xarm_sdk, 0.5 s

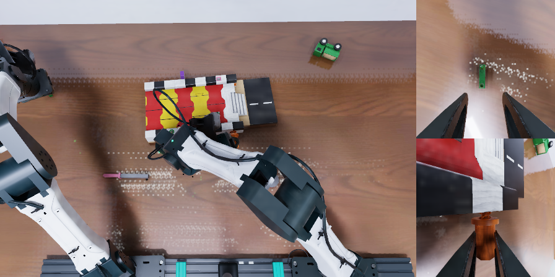R 326 -20 44, 49 -59 -64, 7 -71 70, 20. L 492 531 66, 47 18 -87, 34 -94 -1, 41. Camera 54 30 794, 35 2 -93, 0 -100 -2
right.set_servo_cartesian([325.6, -20.5, 43.6, 132.5, -17.6, 23.9])
right.set_gripper_position(183)
left.set_servo_cartesian([491.7, 531.3, 65.6, -179.5, -29.9, 19.9])
left.set_gripper_position(385)

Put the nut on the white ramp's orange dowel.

right.set_servo_cartesian([327.7, -20.3, 45.7, 153.7, -23.0, 15.9])
right.set_gripper_position(162)
left.set_gripper_position(389)
